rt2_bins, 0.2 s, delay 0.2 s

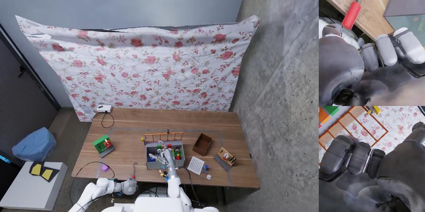R 398 40 331, 48 81 -34, -86 51 0, 94, tips -65 -110 234, -63 -221 232, -22 -137 133, -3 -139 130, 16 -145 125. L 254 214 52, 67 5 -74, 6 -100 -2, 43, tips -78 137 222, -78 189 222, -35 144 124, -15 144 123, 4 153 118. Camera -81 -19 1332, 65 3 -76, 3 -100 -2

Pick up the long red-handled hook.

0 128 128 128 128 128 128 0 128 128 128 128 128 128 128 128 128 128 128 128 128 128 128 128 129 126 130 128 124 129 128 128 128 128 128 128 128 128 128 128 128 128 128 128 128
